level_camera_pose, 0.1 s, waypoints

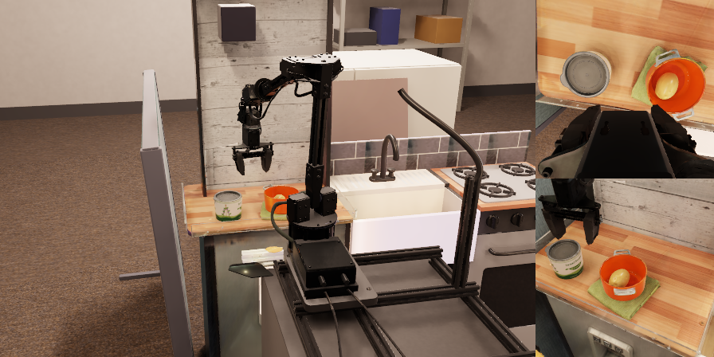R -36 432 1167, 0 100 -1, 94 1 35, 49. Camera 561, 0 37 93, 100 1 0
R491608542500600499594501535049

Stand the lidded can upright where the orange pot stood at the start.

done
